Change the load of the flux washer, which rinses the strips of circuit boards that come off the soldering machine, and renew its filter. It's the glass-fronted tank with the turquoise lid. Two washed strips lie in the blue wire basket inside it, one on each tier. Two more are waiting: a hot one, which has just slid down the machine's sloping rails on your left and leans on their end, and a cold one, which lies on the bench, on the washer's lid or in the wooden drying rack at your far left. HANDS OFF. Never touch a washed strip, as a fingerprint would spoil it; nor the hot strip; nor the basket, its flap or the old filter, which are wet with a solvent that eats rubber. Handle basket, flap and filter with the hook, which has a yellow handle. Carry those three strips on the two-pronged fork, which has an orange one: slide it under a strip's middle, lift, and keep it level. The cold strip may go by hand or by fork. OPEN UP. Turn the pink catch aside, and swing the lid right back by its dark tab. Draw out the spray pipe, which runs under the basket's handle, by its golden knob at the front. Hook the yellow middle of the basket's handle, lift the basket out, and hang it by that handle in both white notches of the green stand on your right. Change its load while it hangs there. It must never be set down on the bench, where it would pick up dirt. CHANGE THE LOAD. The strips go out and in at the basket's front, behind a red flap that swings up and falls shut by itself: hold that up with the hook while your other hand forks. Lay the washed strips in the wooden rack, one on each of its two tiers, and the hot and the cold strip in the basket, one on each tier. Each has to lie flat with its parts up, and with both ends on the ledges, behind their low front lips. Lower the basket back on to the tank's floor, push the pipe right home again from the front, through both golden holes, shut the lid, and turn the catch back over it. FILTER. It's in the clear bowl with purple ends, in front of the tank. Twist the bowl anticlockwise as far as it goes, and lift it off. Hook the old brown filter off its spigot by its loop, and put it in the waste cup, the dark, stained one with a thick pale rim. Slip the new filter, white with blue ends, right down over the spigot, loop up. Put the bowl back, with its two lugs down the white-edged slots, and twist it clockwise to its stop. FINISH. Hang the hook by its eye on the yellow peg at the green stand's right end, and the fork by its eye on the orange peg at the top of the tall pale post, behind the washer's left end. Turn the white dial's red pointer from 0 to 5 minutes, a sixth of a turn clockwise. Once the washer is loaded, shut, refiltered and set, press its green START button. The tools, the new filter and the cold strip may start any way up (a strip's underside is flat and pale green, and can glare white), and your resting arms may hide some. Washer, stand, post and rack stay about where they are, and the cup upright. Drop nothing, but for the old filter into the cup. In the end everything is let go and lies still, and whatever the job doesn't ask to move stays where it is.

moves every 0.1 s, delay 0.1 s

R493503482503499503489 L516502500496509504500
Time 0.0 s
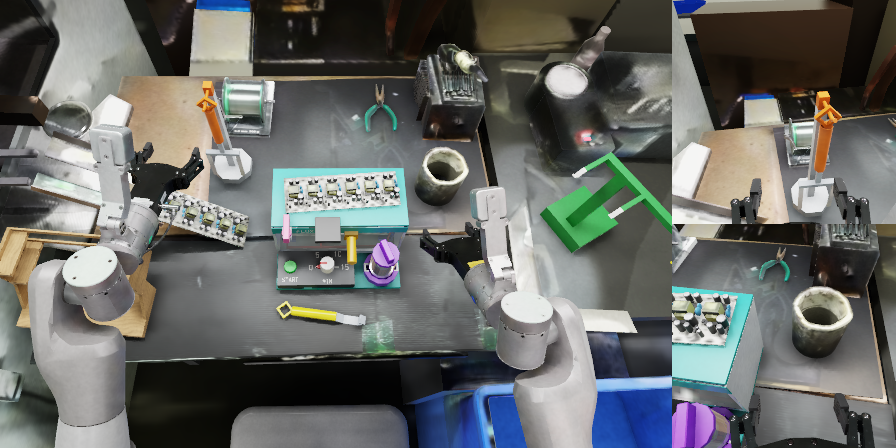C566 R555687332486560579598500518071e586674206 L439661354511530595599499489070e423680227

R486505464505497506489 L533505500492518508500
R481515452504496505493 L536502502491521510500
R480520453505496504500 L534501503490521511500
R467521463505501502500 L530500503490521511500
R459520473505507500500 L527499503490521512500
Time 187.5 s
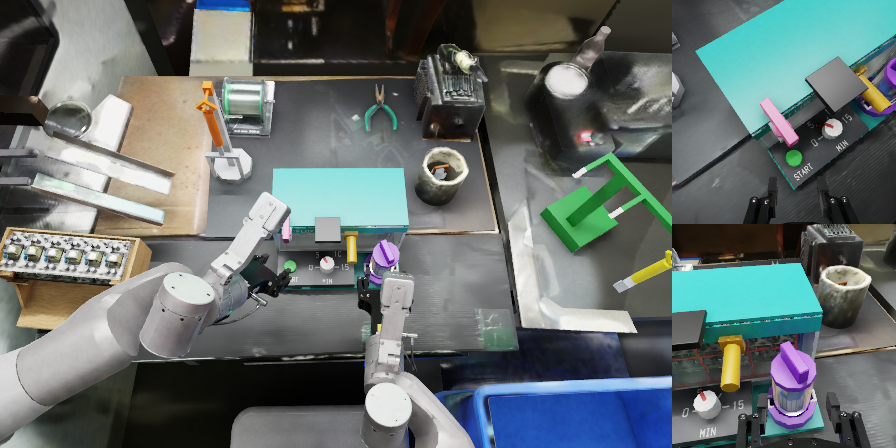C566 R529695314510542590599499489057e579676201 L480689314533579551583500445039e389645245

hold
hold
hold
hold
hold
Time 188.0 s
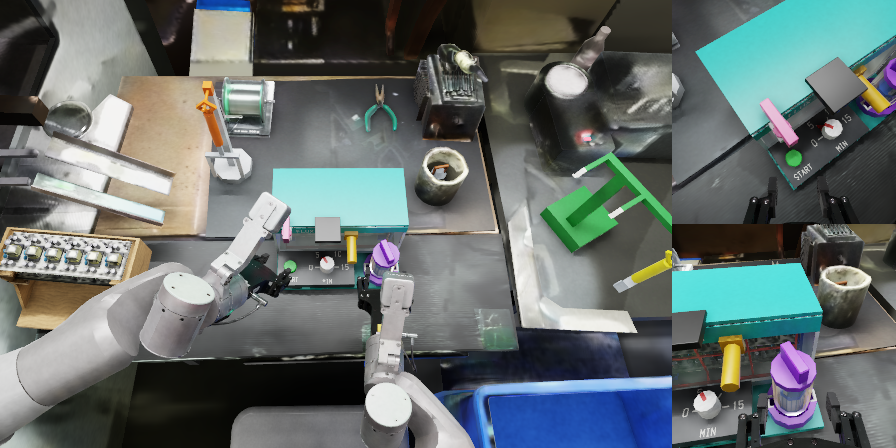C566 R529695314510542590599499489057e579676201 L480688315533579551583500445039e389645245

hold
hold
hold
hold
hold
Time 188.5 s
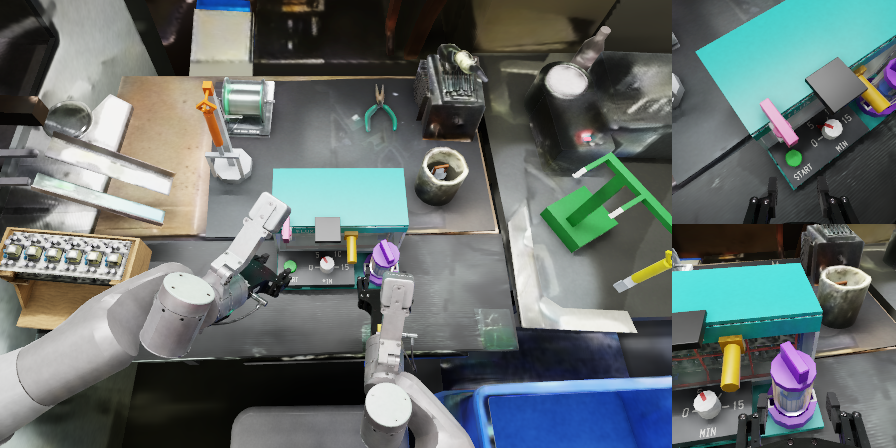C566 R529695314510542590599499489057e579676201 L480688315533579551583500445039e389645245

done
